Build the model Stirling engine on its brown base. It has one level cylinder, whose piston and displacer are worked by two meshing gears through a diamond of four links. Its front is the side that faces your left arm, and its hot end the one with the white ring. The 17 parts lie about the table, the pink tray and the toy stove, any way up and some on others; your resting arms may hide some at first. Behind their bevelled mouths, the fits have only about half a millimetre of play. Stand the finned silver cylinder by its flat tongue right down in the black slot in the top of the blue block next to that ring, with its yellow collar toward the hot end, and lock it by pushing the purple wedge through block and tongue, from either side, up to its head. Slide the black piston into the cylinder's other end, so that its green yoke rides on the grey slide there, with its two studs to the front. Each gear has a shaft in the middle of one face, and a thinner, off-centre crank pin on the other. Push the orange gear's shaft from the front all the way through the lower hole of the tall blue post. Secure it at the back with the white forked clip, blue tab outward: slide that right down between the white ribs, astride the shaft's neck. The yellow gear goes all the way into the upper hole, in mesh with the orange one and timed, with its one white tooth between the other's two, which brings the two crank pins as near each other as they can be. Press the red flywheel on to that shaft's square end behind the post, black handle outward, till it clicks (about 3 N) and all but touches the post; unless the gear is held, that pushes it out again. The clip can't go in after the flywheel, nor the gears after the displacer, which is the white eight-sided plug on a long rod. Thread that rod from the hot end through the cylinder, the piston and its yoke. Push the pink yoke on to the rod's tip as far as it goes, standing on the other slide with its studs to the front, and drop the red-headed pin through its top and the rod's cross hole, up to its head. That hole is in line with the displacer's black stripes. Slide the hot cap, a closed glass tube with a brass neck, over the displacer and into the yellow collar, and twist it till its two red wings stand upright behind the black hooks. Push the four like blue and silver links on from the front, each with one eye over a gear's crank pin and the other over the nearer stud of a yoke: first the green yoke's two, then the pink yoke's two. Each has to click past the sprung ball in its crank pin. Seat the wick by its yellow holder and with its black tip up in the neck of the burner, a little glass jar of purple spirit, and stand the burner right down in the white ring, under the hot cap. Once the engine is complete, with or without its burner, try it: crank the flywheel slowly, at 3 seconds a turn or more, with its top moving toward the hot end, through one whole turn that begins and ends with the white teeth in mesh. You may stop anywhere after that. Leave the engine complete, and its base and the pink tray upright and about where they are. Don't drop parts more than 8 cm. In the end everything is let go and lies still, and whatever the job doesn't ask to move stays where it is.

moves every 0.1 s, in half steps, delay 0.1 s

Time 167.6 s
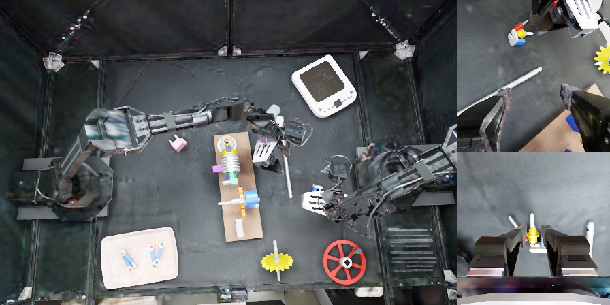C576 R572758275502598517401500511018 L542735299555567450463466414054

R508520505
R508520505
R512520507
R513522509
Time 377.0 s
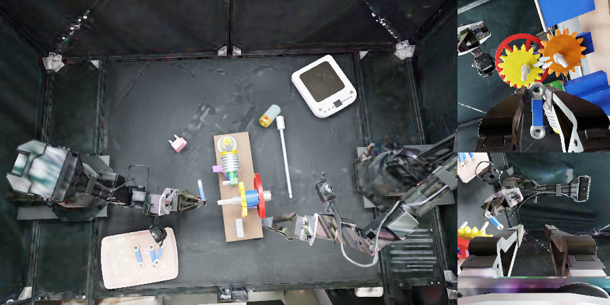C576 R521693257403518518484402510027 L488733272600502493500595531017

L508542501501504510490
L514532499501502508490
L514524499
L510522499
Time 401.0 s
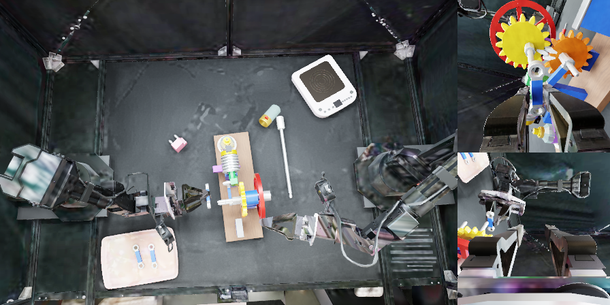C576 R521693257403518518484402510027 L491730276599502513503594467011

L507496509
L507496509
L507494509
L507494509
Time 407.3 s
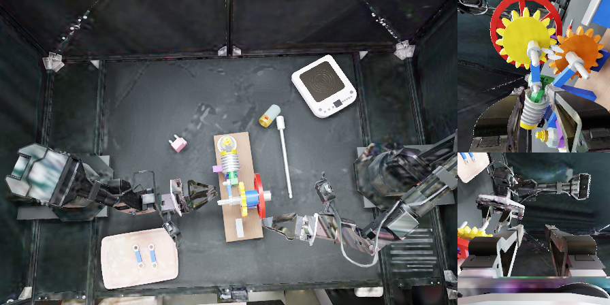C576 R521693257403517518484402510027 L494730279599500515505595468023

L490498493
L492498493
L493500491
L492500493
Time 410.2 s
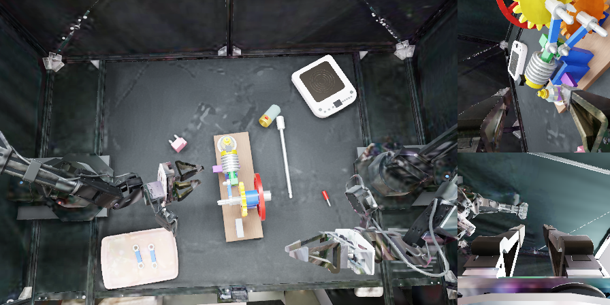C576 R529653243400491501509403477023 L485722289589534529481588455054

R497422482537488520500 L518522533466500526500
R495426484539490521500 L520520531462500524500
R495434486539490519500 L522514532461502519500
R495440488539490519500 L522510530461504517500
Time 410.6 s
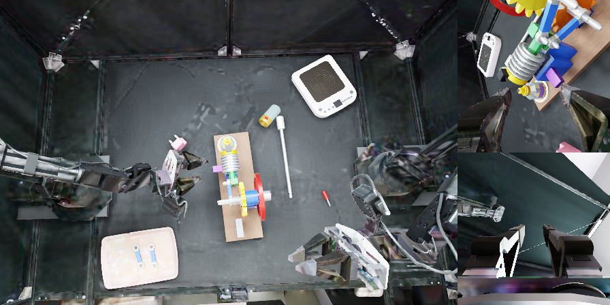C576 R529642240402482490521413456023 L486727293583552520469572438054

R493448488539492519500 L524504536459506513500
R493452488541492519500 L523502540457506511500
R493458489541494519500 L525494548456504503500
R493462491541494519500 L525488552452504499500
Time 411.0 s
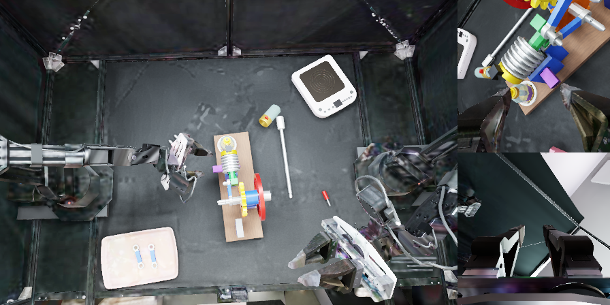C576 R528635237405476479532429437023 L489729298578563503461552424054

R492468493541496517500 L522482562452504495500
R490474493541496517500 L520480567454504493500
R490480493541496515500 L517480577459504487500
R490484497541496515500 L512480585461504483500
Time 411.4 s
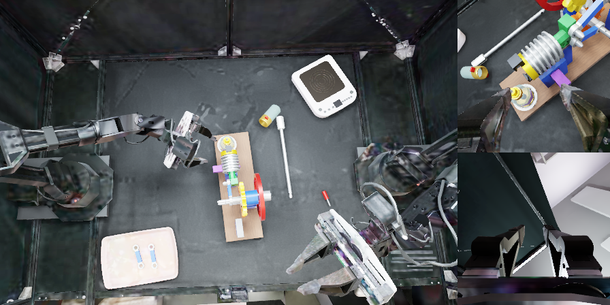C576 R527631234409474468541452422023 L491727308579559484461528413054

R490490499525498510500 L510484565473502486500
R492490501524498508500 L508494567477500484500
R492492499528500508500 L509502571475500482500
R490494501526500508500 L507504577475498482500
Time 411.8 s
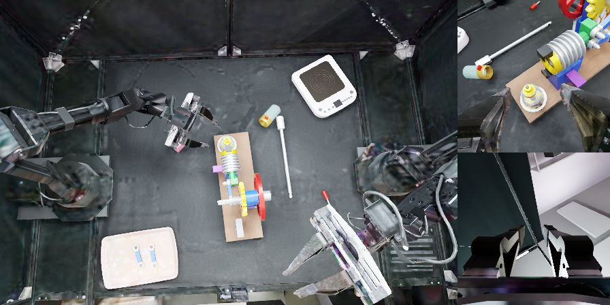C576 R526631233411476461545472415023 L492727318582549472461514409054

R488498501524498506500 L513524569483496485500
R486502503526498506500 L521544551489496487500
R488500505524498508500 L525552542493498489500
R490500503516500505500 L518536533495498492500
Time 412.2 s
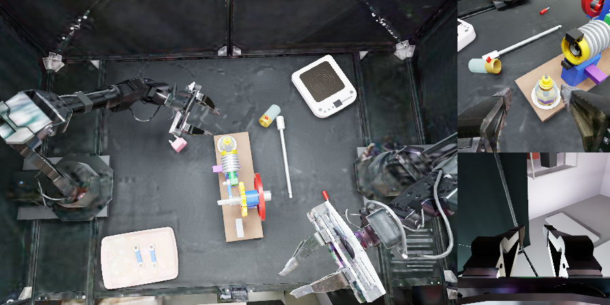C576 R524632233413479456547489412023 L493734327586541469463506407054

R486508505524500504500 L510514527498498494500
R484514505532498504500 L507498518502498494500
R479520511536498504500 L505492516504498494500
R479520513534500504500 L503492516502498494500
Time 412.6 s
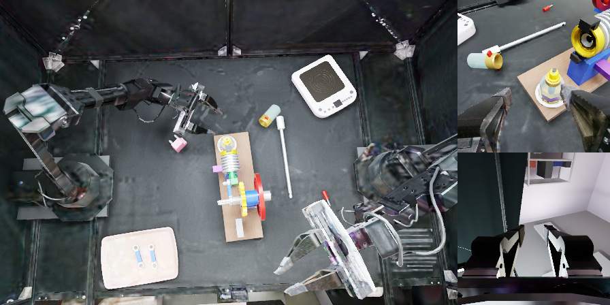C576 R523635233414485452548507413023 L495738329586540468464504407054

R483516509526500502500 L503492514
R487510509520500501500 L503492512
R489504509516500501500 L503492512
R489506509514500499500 L501496508
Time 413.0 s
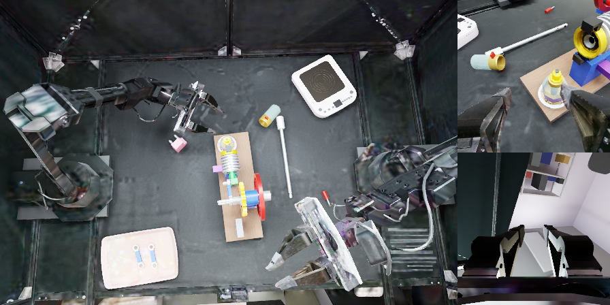C576 R520639234415492448549524416023 L495737330587538469465505407054

R489504511512502499500
R489504509512502499500
R491502509510502501500
R493500508
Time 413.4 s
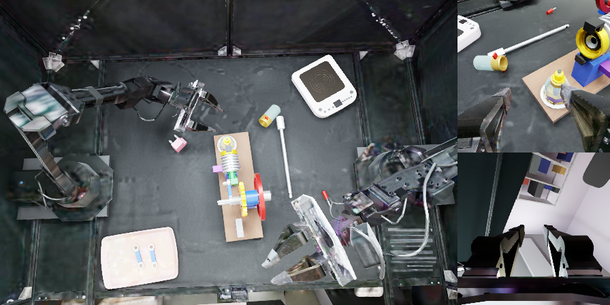C576 R519642235415497447549532419023 L495737331587538469465506407054

R493494508
R495490508
R496490506
R496490506
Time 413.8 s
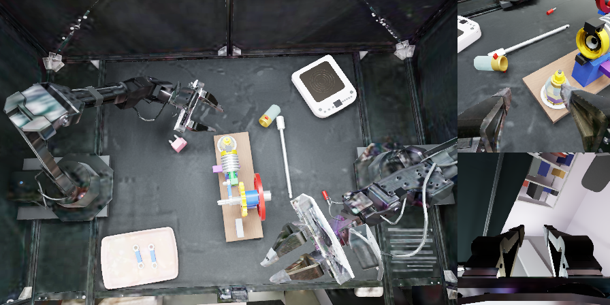C576 R519642236415498447549534420023 L495737331587538470465506407054

R496492506
R496492504
R498494502
R500494502
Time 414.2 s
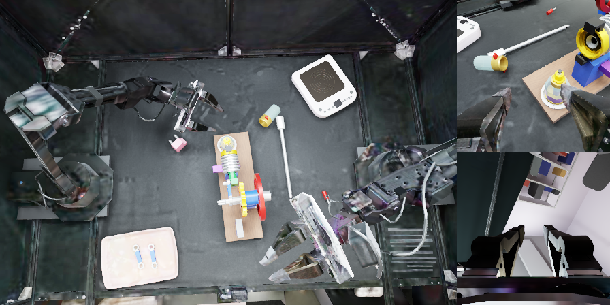C576 R518641236415498448549533419023 L495737331587538469465506407054

hold
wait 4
R493518508518498499500
R487536517534498498500
R482552527542498497500
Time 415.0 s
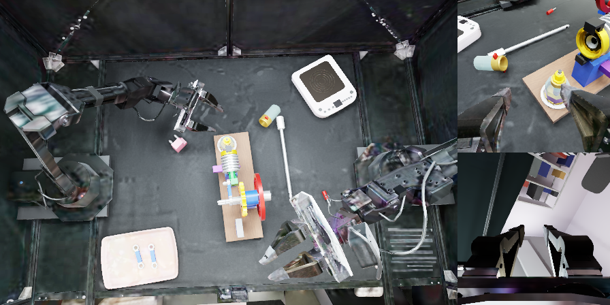C576 R518643237415501448549538421023 L495737331587538469465506407054

R480560531544496495500
R482564535545496493500
R484564537543496491500
R487566543543496489500
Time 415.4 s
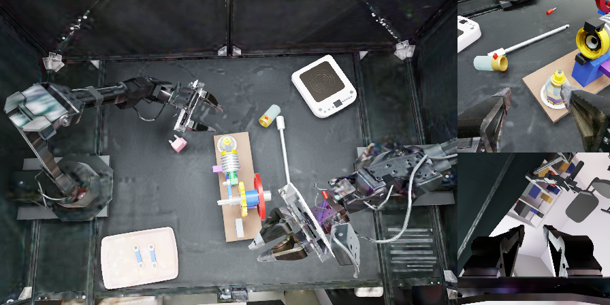C576 R514653243416517449551557436023 L495737331587538469465506407054

R489570545545496487500
R492546532529498492500
R494546534527496490500
R497554540531494488500
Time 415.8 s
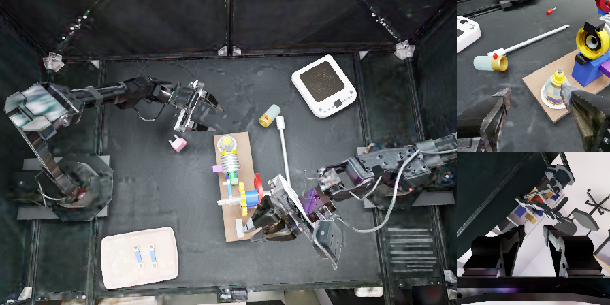C576 R512663250418533453556567451023 L495737331587538469465506407054

R498546536525496490500
R497550540525498488500
R501556544529496484500
R501550542527496486500
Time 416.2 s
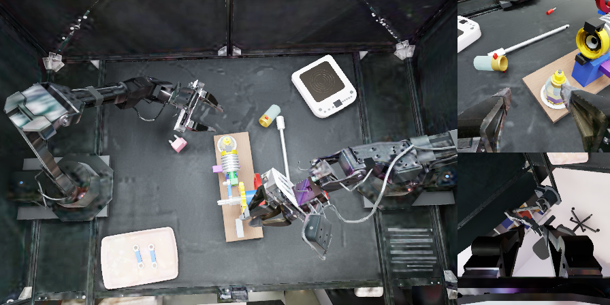C576 R511671257422546458561571465023 L495737331587538469465506407054

R503552546525496484500
R507556551527496482500
R507552549525498484500
R511550553523498483500
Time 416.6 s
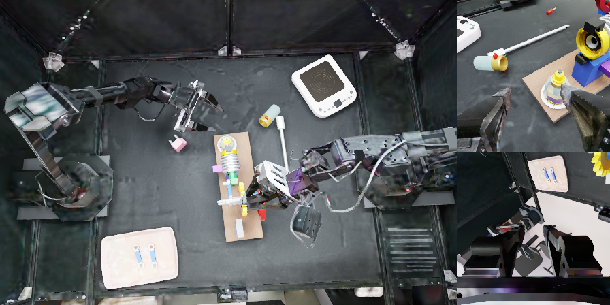C576 R511680266428560465568570478023 L495737331587538469465506407054

R514556555523496479500
R514556555523496479500
R516556555524496477500
R520556557522496475500
